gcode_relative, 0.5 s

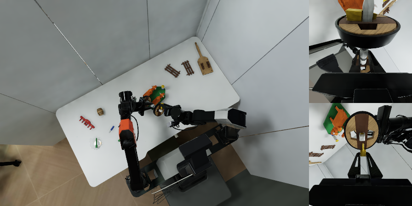R 329 -19 252, 76 33 -56, 9 80 59, 14. L 372 37 174, -23 -85 -47, 65 -49 57, 20. Camera 119 148 1462, 20 -10 -98, -46 -89 0

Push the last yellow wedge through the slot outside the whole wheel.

T1 G91 G1 X-1.3 Y1.7 Z-1.2 A0.0 B0.0 C0.0 S0.0
T2 G91 G1 X0.0 Y0.0 Z0.0 A0.0 B0.0 C0.0 S0.0
